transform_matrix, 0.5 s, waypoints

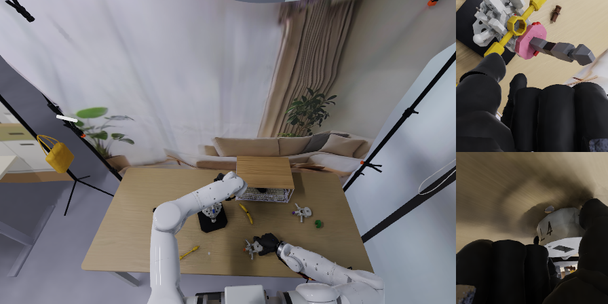R 340 -162 8, -15 60 -79, -97 -25 0, 57, tips -16 -109 213, 0 -179 209, -20 -127 106, -7 -125 94, 13 -116 90. L 550 59 274, -29 19 -94, 94 23 -24, 21, tips -13 138 205, 3 162 198, -19 130 105, -5 128 94, 12 123 87. Camera -52 61 1270, 67 -4 -74, -5 -100 1
right matrix: 0.195 -0.969 -0.151 0.340 -0.765 -0.247 0.595 -0.162 -0.614 -0.001 -0.789 0.008; gripper: 0.057; thumb: -0.016 -0.109 0.213; index: 0.000 -0.179 0.209; middle: -0.020 -0.127 0.106; ring: -0.007 -0.125 0.094; little: 0.013 -0.116 0.090
left matrix: -0.175 0.942 -0.285 0.550 0.953 0.235 0.191 0.059 0.247 -0.238 -0.939 0.274; gripper: 0.021; thumb: -0.013 0.138 0.205; index: 0.003 0.162 0.198; middle: -0.019 0.130 0.105; ring: -0.005 0.128 0.094; little: 0.012 0.123 0.087

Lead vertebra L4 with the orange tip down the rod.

right matrix: 0.194 -0.969 -0.152 0.340 -0.765 -0.246 0.595 -0.160 -0.614 0.000 -0.790 0.012; gripper: 0.040
left matrix: -0.174 0.943 -0.285 0.550 0.953 0.235 0.193 0.059 0.248 -0.238 -0.939 0.274; gripper: 0.024; thumb: -0.013 0.139 0.205
